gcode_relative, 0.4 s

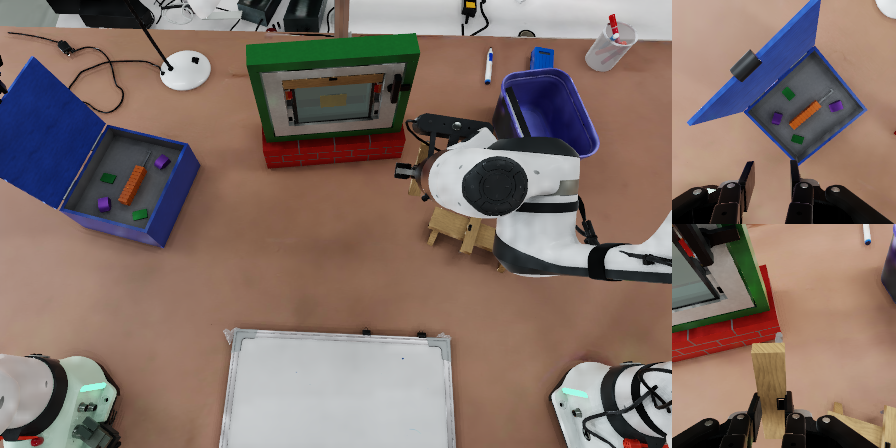R 407 -165 210, 54 4 -84, -7 -99 -9, 24. L 427 541 406, -6 -6 -100, 56 -83 1, 34. Camera 0 2 927, 38 0 -93, 1 -100 1

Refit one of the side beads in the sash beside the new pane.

T1 G91 G1 X28.5 Y30.8 Z2.5 A-2.4 B-15.0 C4.1 S0.2
T2 G91 G1 X20.5 Y27.8 Z-10.9 A0.9 B-1.6 C15.8 S33.6
